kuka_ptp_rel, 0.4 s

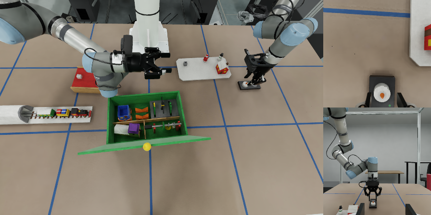R joints 30 -44 61 30 109 21, 411 84 270, 1 100 0, 100 -1 0, 74. L joints -45 -77 -107 -121 -120 32, 355 561 57, 0 1 -100, -100 -5 0, 47. Camera 804 7 707, -41 7 -91, 6 100 5

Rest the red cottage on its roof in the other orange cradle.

R: GRIP(73.6)
L: PTP_REL {A1 2.13, A2 1.54, A3 -3.99, A4 1.40, A5 1.23, A6 -1.96}
L: GRIP(76.5)
